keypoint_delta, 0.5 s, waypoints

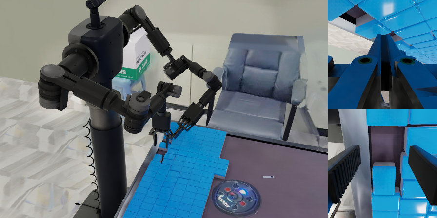R -13 1230 1482, 0 100 0, 95 0 -30, 54. L 59 1221 1545, -64 62 -46, 58 0 -81, 0. Camera 1293, 0 56 83, 100 0 0

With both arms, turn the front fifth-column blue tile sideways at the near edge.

R502497502501500516498500486 L503499501500499498500499498
